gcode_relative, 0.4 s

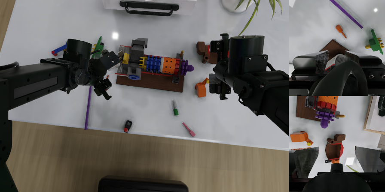R 460 -168 211, 55 11 -83, 82 14 56, 69. L 426 168 96, 27 -24 -93, 77 64 6, 39. Camera 207 12 773, 24 2 -97, 7 -100 0

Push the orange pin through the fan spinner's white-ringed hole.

T1 G91 G1 X0.0 Y0.0 Z0.0 A0.0 B0.0 C0.0 S70.0
T2 G91 G1 X-32.0 Y16.0 Z-24.2 A-6.4 B-1.2 C23.7 S40.2
